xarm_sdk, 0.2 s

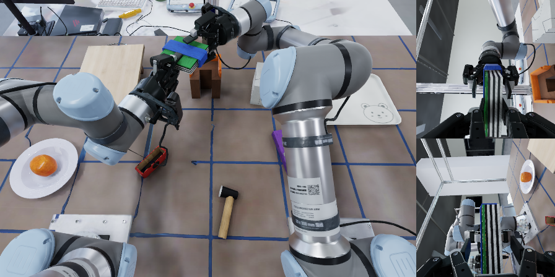R 510 68 321, -69 73 0, 0 0 -100, 62. L 470 91 321, 90 -44 0, -1 -2 -100, 21. Camera 4 -2 725, 49 2 -87, 2 -100 -1
right.set_servo_cartesian([510.4, 67.7, 320.7, -90.1, 0.0, 43.4])
right.set_gripper_position(648)
left.set_servo_cartesian([470.5, 91.3, 321.0, -90.1, -1.3, -116.0])
left.set_gripper_position(223)

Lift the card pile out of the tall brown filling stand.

right.set_servo_cartesian([535.7, 41.4, 320.8, -90.2, 0.0, 43.4])
right.set_gripper_position(647)
left.set_servo_cartesian([470.1, 91.0, 321.1, -90.1, -1.3, -116.1])
left.set_gripper_position(0)
